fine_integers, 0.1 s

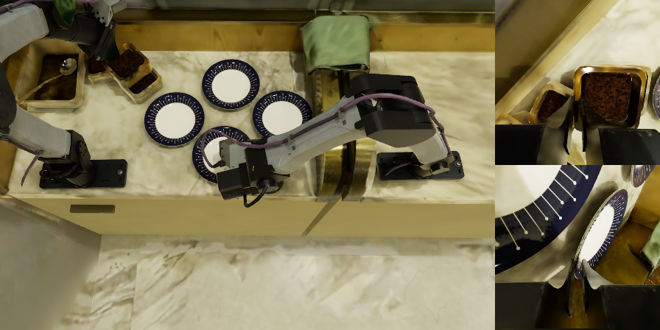R 71 -71 22, 75 -3 -66, 66 -1 75, 10. L 302 338 77, 42 -46 -78, -73 -68 1, 10. Camera -287 16 830, 35 -1 -94, -2 -100 0
7096,-7133,2177,17287,16857,7549,1019,30233,33777,7685,25104,-10814,8675,969

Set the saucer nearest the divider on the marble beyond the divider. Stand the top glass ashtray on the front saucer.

6897,-7179,2669,17347,16986,7347,0,30323,33765,8360,25066,-10842,8793,0
